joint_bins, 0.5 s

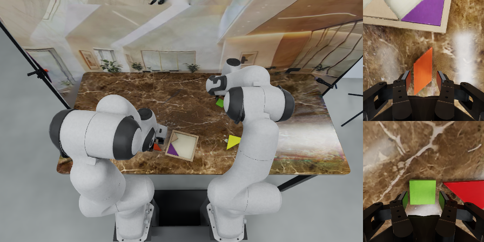R joints -7 34 4 -111 -4 145 -13, 616 -258 37, -1 0 -100, -55 -84 0, 52. L joints 13 2 -25 -168 4 170 39, 321 151 42, 0 0 -100, -99 15 0, 44. Camera -139 9 1144, 48 -1 -88, -1 -100 1

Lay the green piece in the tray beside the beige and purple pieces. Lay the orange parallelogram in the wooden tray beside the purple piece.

128 134 128 130 127 133 129 157 119 143 149 132 169 138 98 133
